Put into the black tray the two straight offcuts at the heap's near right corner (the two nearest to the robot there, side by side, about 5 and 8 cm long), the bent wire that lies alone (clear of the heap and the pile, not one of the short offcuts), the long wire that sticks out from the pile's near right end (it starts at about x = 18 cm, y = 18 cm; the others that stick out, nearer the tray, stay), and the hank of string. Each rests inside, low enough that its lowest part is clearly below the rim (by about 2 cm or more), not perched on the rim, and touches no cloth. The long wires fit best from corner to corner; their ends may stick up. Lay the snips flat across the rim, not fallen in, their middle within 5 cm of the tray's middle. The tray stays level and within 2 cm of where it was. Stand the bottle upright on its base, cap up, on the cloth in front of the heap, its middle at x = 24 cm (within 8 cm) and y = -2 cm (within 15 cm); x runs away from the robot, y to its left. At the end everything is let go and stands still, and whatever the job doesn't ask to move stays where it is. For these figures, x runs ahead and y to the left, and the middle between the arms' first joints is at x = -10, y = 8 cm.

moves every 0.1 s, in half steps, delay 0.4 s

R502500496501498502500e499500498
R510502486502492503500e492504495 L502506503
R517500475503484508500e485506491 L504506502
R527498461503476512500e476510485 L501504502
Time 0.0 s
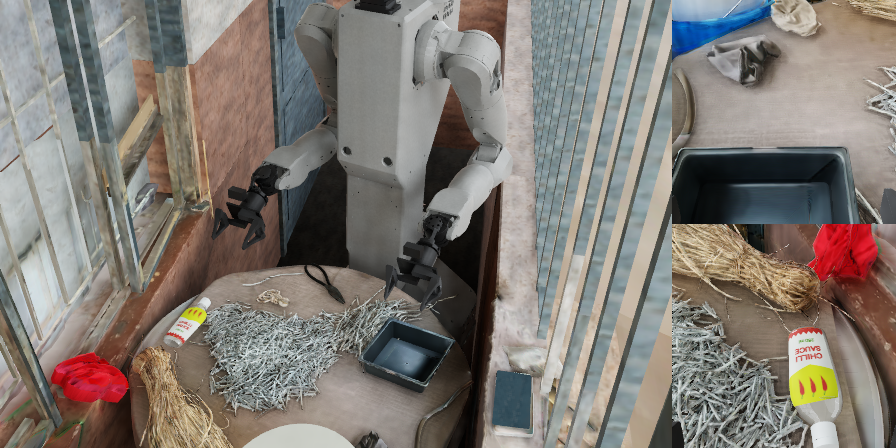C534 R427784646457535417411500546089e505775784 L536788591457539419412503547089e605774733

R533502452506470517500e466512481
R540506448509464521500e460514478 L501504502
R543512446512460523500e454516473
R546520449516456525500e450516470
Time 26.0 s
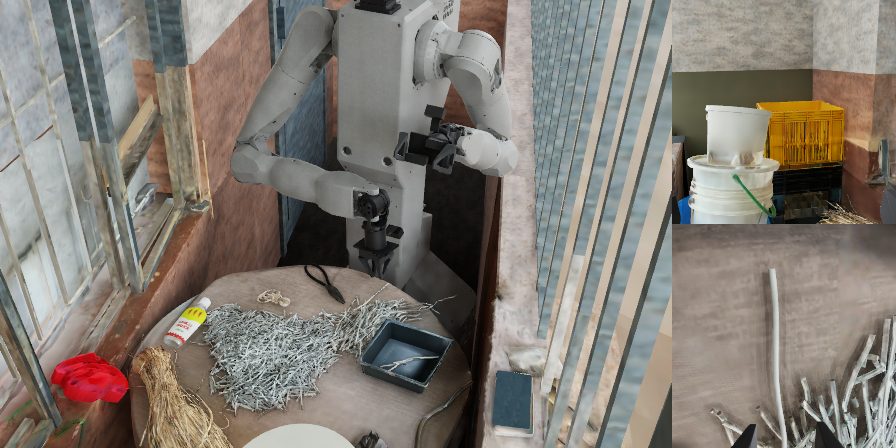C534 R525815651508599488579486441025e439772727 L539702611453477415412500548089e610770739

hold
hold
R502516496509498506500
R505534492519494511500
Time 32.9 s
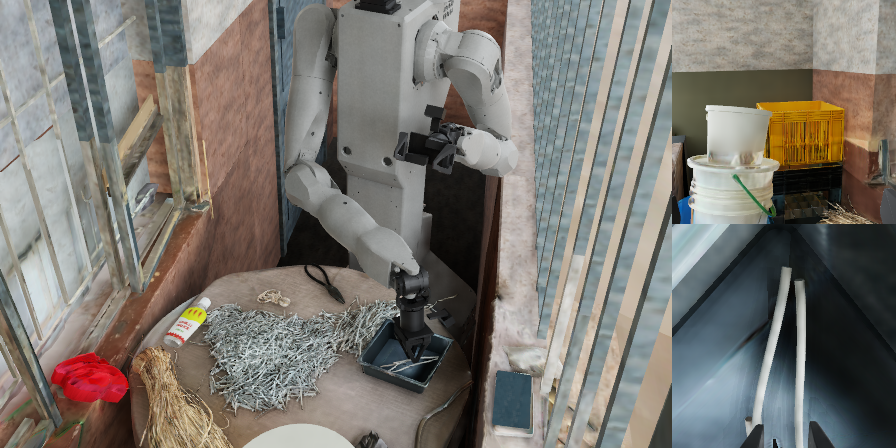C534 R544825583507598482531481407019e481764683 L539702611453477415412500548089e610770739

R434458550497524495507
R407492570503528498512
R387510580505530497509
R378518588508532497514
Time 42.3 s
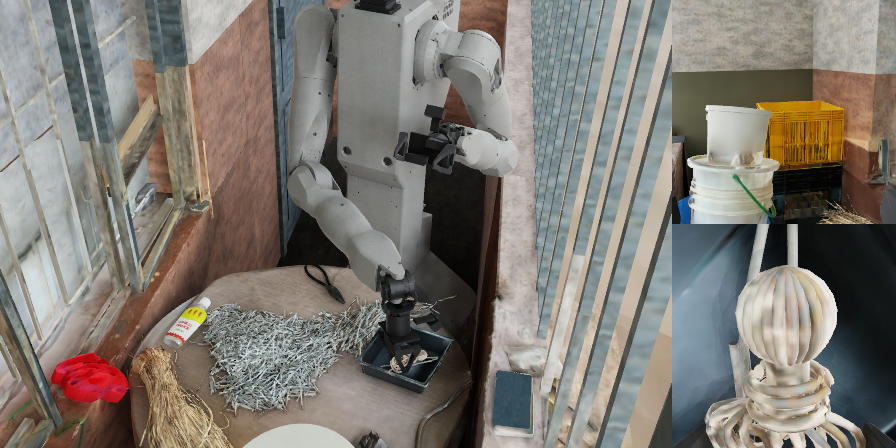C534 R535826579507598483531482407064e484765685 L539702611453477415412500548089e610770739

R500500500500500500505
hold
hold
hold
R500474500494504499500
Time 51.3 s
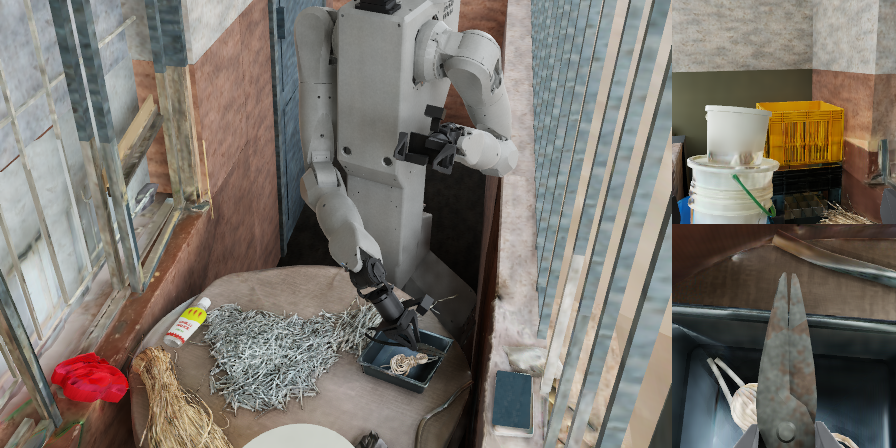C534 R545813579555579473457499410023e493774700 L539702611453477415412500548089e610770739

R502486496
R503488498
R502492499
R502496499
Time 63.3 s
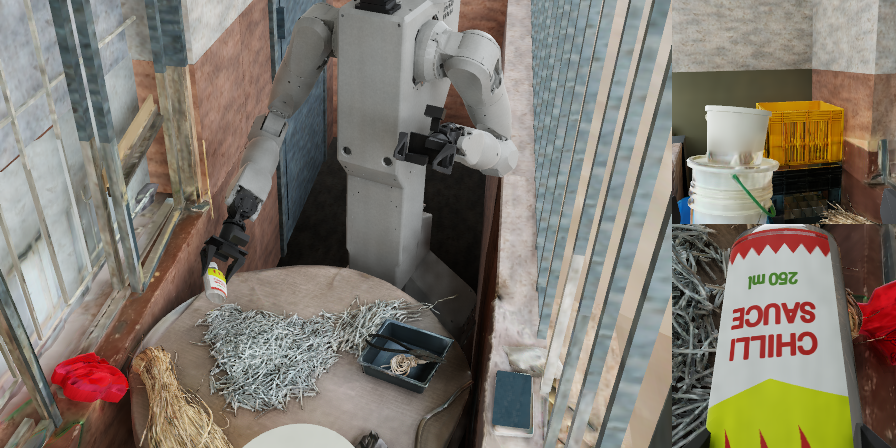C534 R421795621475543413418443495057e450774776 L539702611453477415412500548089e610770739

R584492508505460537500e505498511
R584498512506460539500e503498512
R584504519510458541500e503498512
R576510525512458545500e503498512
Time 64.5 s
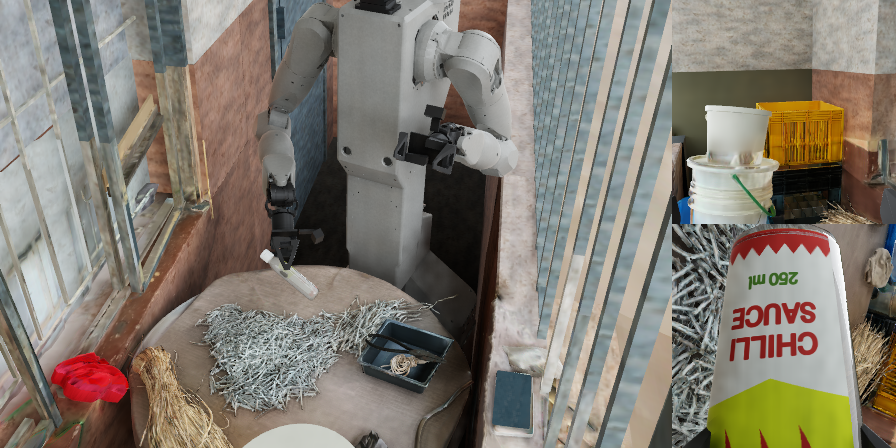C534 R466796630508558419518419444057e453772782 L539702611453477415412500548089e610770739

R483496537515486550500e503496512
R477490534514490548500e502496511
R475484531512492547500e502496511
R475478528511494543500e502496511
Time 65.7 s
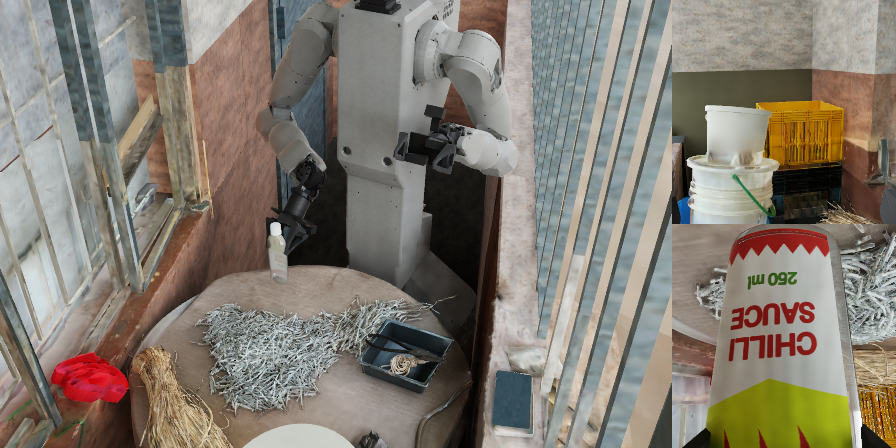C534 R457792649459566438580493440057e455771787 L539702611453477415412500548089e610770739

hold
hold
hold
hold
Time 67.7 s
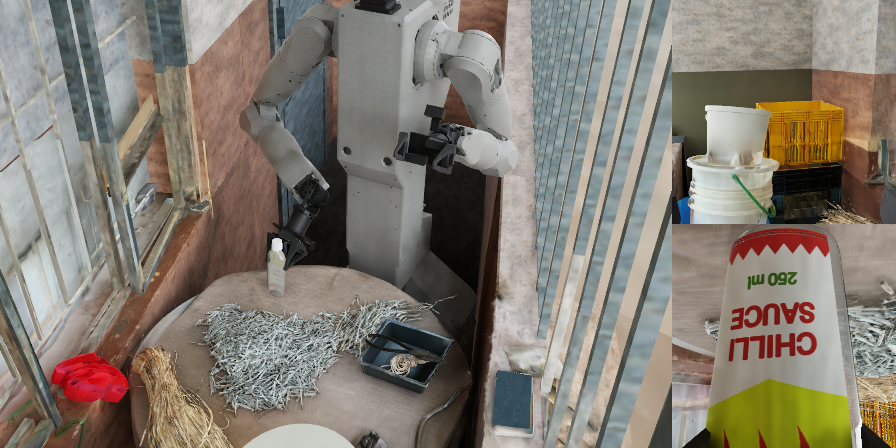C534 R456805650455564438580499440057e442767785 L539702611453477415412500548089e610770739

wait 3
R498502501500500500534
R500502500500500500534
R500496500498500501521
R503494498
R502496499
R502496499
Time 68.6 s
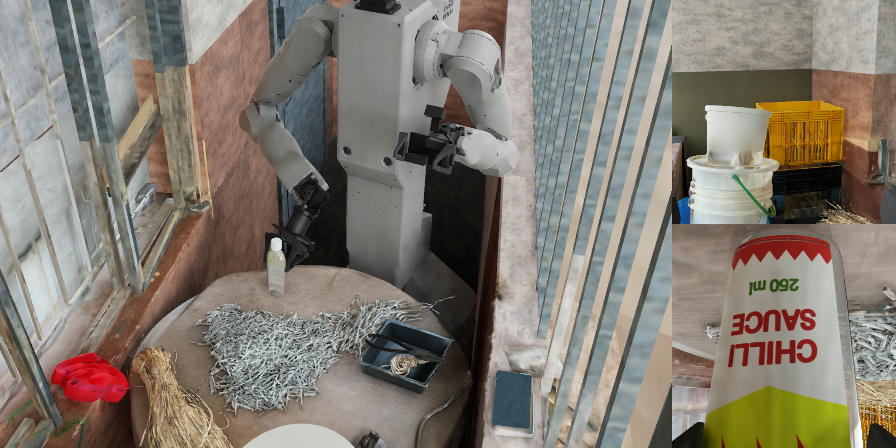C534 R456806651455565439580499440078e442767785 L539702611453477415412500548089e610770739

hold
R510498512502500499500
R521496525
R532498541505500497500e484484515
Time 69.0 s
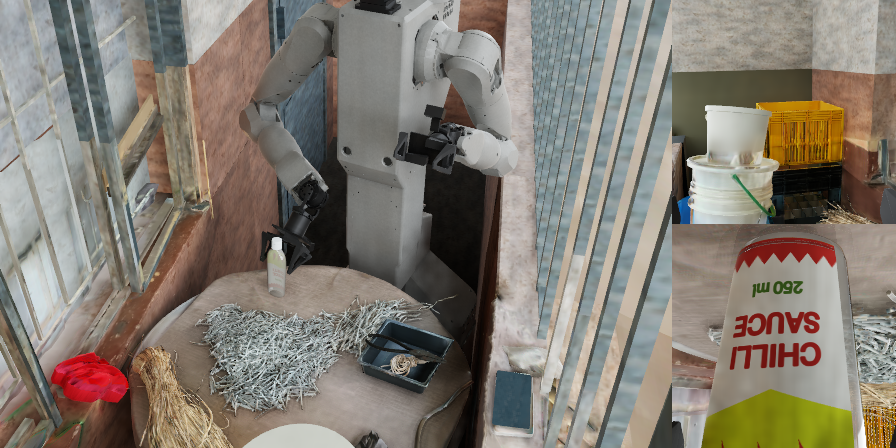C534 R456807651455565439580500440089e442767785 L539702611453477415412500548089e610770739

R537502550507500496500e477480520
R526498540505498497500
R513494527
R508498516
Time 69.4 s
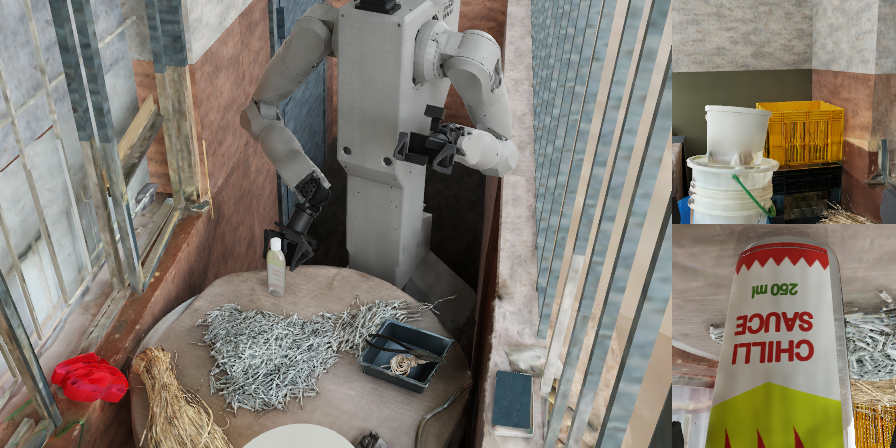C534 R459806653455566440580499440089e442766786 L539702611453477415412500548089e610770739

R503502508e489496498
Re488496493
R496500500
R492496498
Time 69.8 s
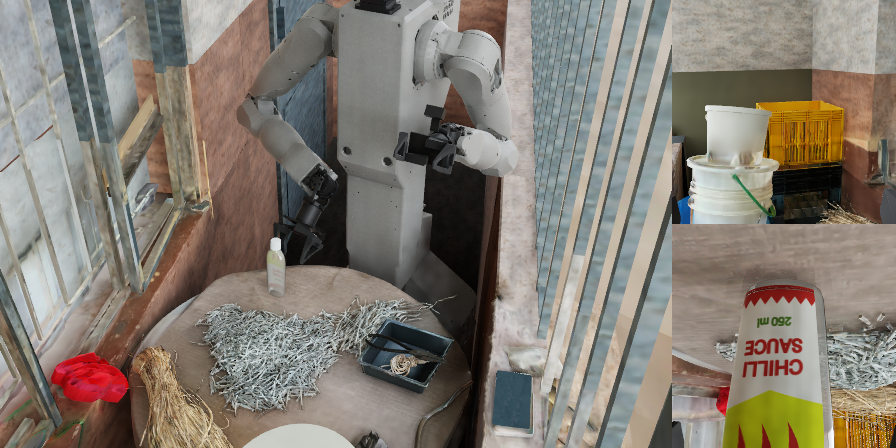C534 R464805660457568441580499440089e440763789 L539702611453477415412500548089e610770739

R494498499
R500500500
hold
hold
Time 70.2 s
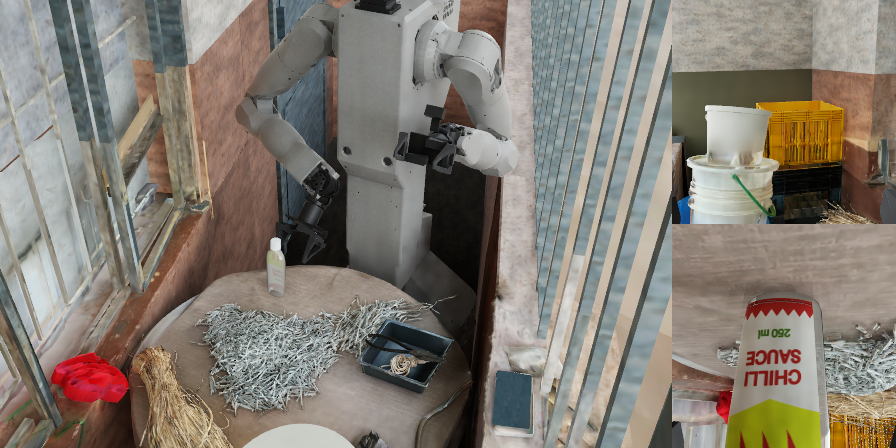C534 R465806662457569441580499441089e439763790 L539702611453477415412500548089e610770739

hold
hold
hold
hold
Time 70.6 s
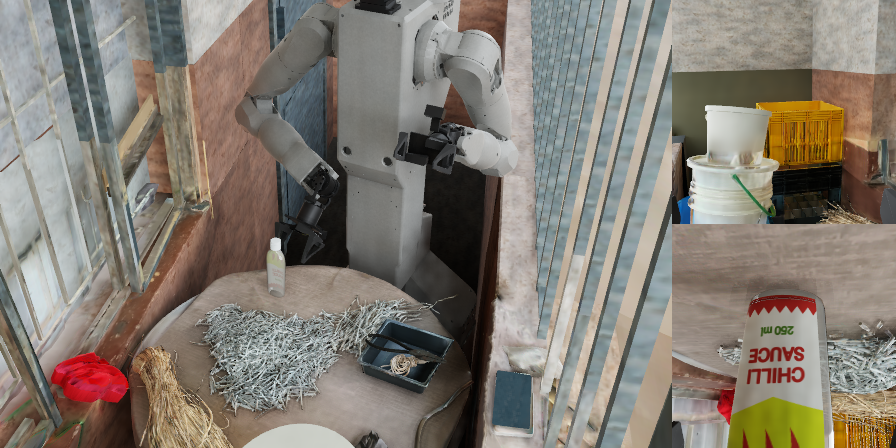C534 R465806662457568441580500440089e439763790 L539702611453477415412500548089e610770739

hold
hold
hold
hold
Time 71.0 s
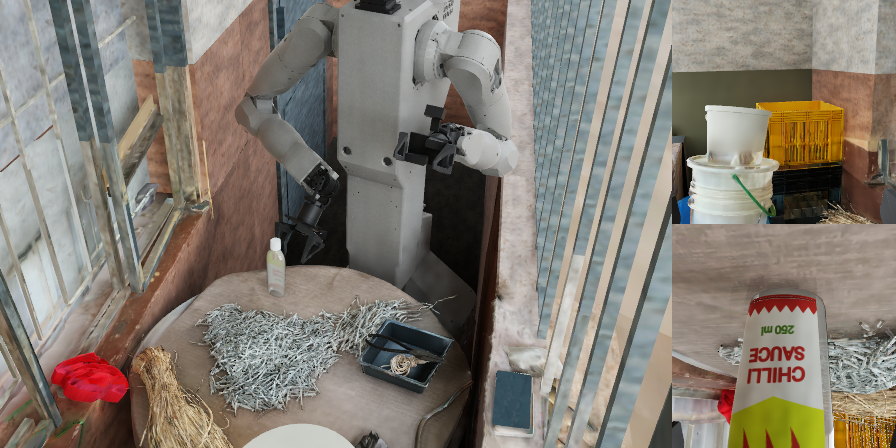C534 R465806662457568441580500440089e439763790 L539702611453477415412500548089e610770739

hold
hold
hold
hold
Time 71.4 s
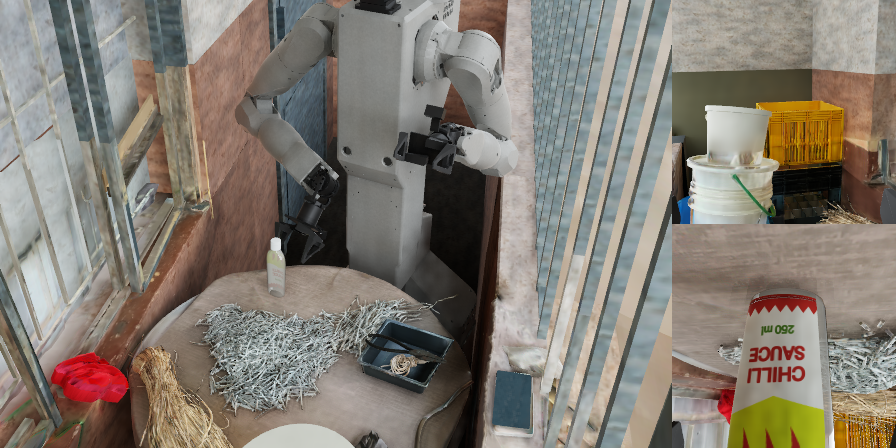C534 R465806662457568441580500440089e439763790 L539702611453477415412500548089e610770739

done
